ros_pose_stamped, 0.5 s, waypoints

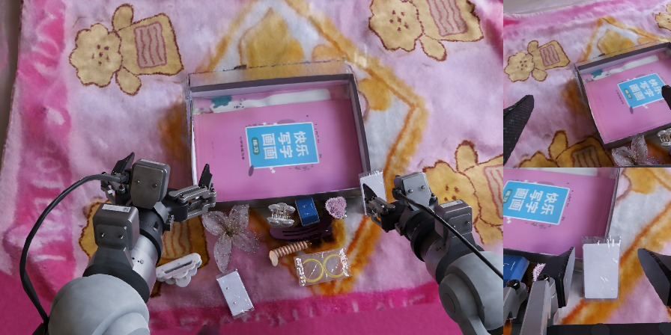R 466 -116 91, 71 23 -67, 31 -95 0, 58. L 430 212 264, 82 -12 -56, -14 -99 0, 100. Camera 94 94 1064, 38 1 -93, 2 -100 0
right_pose: {position: {x: 0.4661, y: -0.1163, z: 0.0906}, orientation: {x: -0.902, y: -0.142, z: -0.403, w: 0.064}}
right_gripper: {position: 0.0582}
left_pose: {position: {x: 0.4304, y: 0.2116, z: 0.2636}, orientation: {x: 0.880, y: -0.063, z: 0.469, w: 0.033}}
left_gripper: {position: 0.1004}

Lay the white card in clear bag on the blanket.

right_pose: {position: {x: 0.4663, y: -0.1152, z: 0.0306}, orientation: {x: -0.902, y: -0.143, z: -0.403, w: 0.063}}
right_gripper: {position: 0.0577}
